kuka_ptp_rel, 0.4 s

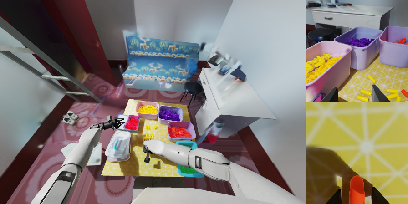R joints -31 -9 87 60 62 14 57, 372 95 14, 0 0 -100, 15 99 0, 30. L joints 9 35 -15 -56 35 -27 75, 554 317 254, 37 -92 -9, -93 -37 -1, 34. Torso joints -268. Base. Camera 159 61 1003, 63 0 -78, 0 -100 0

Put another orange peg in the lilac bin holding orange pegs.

R: PTP_REL {A1 0.00, A2 0.13, A3 0.18, A4 -0.11, A5 0.12, A6 0.30, A7 -0.09}
R: GRIP(18.8)
L: GRIP(35.0)
